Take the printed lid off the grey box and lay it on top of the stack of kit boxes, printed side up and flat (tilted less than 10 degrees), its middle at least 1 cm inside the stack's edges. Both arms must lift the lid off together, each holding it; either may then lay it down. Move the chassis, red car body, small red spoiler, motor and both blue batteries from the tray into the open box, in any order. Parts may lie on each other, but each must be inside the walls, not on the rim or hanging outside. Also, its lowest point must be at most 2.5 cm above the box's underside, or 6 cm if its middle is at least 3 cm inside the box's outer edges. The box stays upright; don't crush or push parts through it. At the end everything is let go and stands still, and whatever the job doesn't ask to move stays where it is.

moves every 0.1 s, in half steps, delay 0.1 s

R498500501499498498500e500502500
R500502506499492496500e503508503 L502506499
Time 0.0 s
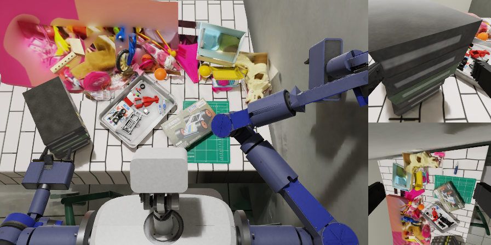C574 R588699339502595531498531405083e528692301 L382772303502539592600499498082e379759150

R498508513498484491500e503516503 L502506499
R493512517497476487500e503524503 L500504500
R489516521494468484500e503530503 L499506498
R486522526491460481500e503536503 L499504498
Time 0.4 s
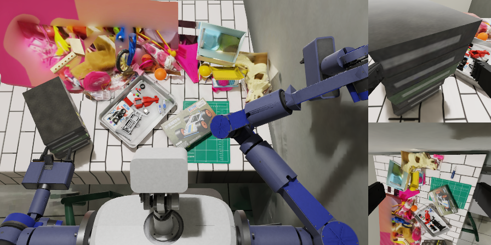C574 R587701341506596529514528405083e528696302 L382772303502539592600498498082e379759150

R481526527489454478500e503542503 L500502500
R477532528487450477500e501548502
R474540531485444476500e502552499
R470546529480440475500e503556497
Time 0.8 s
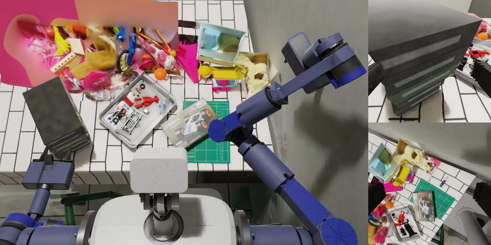C574 R581708347513596523552514416083e527706301 L382773303502539592600498498082e379759150

R466552528479438476500e503560495
R461558526476434476500e503562492
R459564523473430476500e502564487
R455570518472428477500e502564485
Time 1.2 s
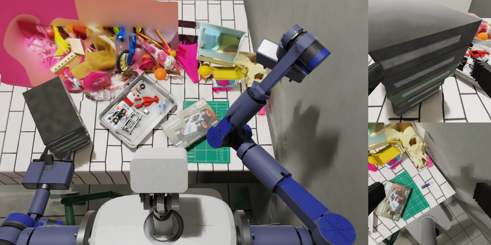C574 R573719353521597515587488452083e527718299 L382773303502539592600498498082e379759150

R454576514470430481500e503564482
R454580508469430482500e504562480
R453582501467430484500e504562478
R452584497466432485500e504558475
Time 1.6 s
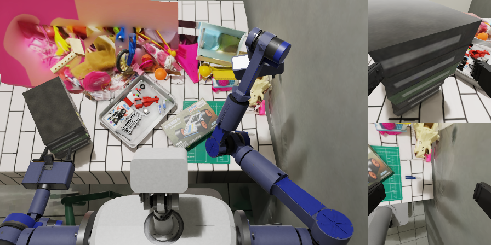C574 R562735355530595507595470510083e527731295 L382773303502539592600498498082e379759150

R454584493466434485500e504556475
R457580487465438488500e506552473
R461578483465442491500e504546475
R464574481469446492500e504544475
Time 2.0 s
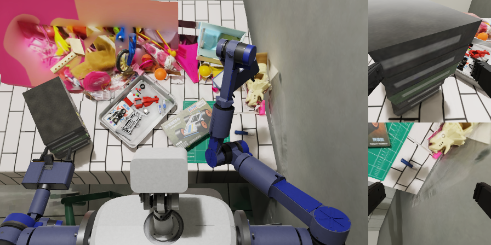C574 R551753353538592499573471562083e528742289 L382773303502539592600498498082e379759150

R467568478471452494500e504540475
R472560477472458495500e504532478
R477550480478466496500e504528480
R483542483482474497500e505524485
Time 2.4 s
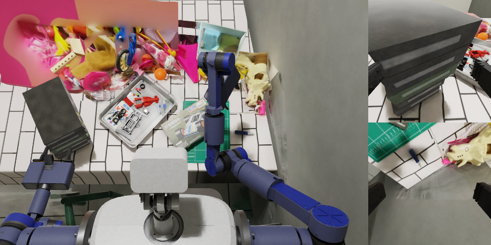C574 R544766349543590494545484588083e528750284 L382773303502539592600498498082e379759150

R489530488486480499500e504518489
R496518493493488498500e503510495
R500508497e503506497
hold
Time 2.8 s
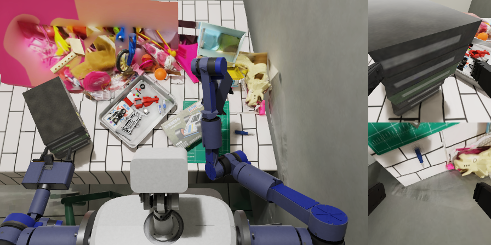C574 R541771346545589492534491594083e528753282 L382773303502539592600498498082e379759150

hold
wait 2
R500504503498498501500e503500503
R497510508494490502500e504500505
R495518515491480505500e507502505
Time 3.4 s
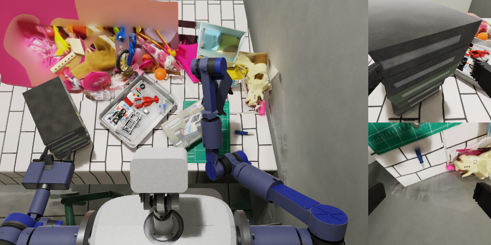C574 R541772346545589492531493595083e529753282 L382773303502539592600498498082e379759150

R493526522488470508500e511506506
R491534526487462509500e515506508
R488542529484456512500e516508510
R485548532481452514500e519506513
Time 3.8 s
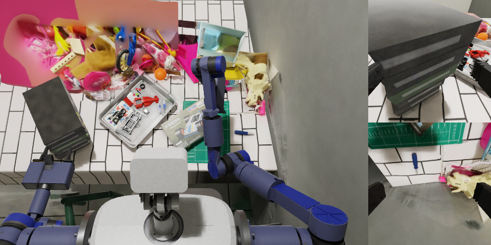C574 R539779351541591494505504600083e531754283 L382773303502539592600498498082e379759150

R482550534481448514500e520506514
R478554533480444517500e522506513
R478556530480442520500e523508514
R477556528482442521500e525508513
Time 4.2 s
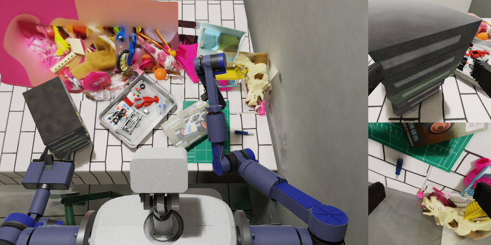C574 R534790358532595495462518591083e535756286 L382773303502539592600498498082e379759150

R476556527484444522500e525508513
R474554522487446522500e525508513
R476550518487448522500e525506513
R478544517490452522500e522504513
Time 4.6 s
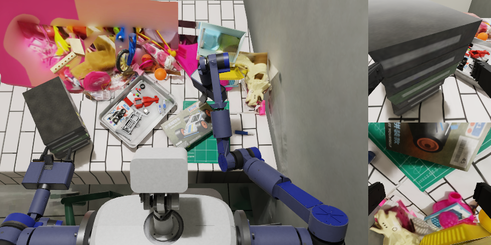C574 R528802363518598495424517562083e540757289 L382773303502539592600498498082e379759150

R478540514493456522500e521504511
R479534513495462518500e519502510
R484528512496470517500e516500510
R487522509496476514500e514502507
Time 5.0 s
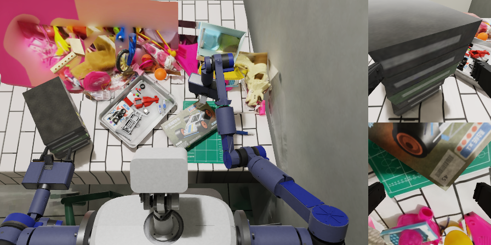C574 R523811366504600493406507533083e545758291 L382773303502539592600498498082e379759150

R491516505498482510500e510502505
R497508503500490506500e507504502
R500502500e503502500
hold
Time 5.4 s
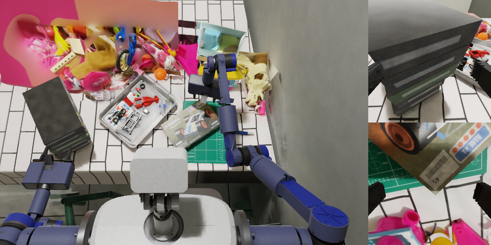C574 R522813368499600492403501522083e546758292 L382773303502539592600498498082e379759150

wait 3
L510504502500502497500e498506504
L540514510496504490500e490524519
L578528519491508481500e477548544
L612536524486512475500e469566567
